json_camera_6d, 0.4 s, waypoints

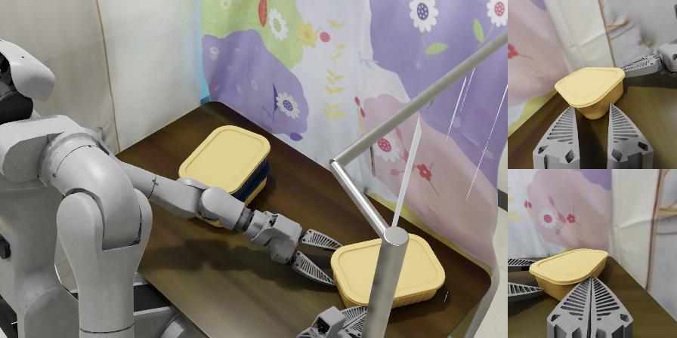R 268 319 1422, 73 -29 62, 66 52 -54, 0. L 200 236 1526, 89 45 7, -39 83 -41, 77. Camera 1255, 0 -72 -69
{"right": {"position": [0.268, 0.319, 1.422], "rotation": [0.167, -0.804, -0.571, 0.659, 0.522, -0.542], "gripper": 0.000}, "left": {"position": [0.200, 0.236, 1.526], "rotation": [0.247, -0.333, -0.910, -0.389, 0.826, -0.408], "gripper": 0.077}}

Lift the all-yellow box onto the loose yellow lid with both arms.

{"right": {"position": [0.258, 0.305, 1.423], "rotation": [0.163, -0.807, -0.568, 0.684, 0.507, -0.525], "gripper": 0.000}, "left": {"position": [0.197, 0.235, 1.508], "rotation": [0.242, -0.340, -0.909, -0.387, 0.825, -0.411], "gripper": 0.075}}
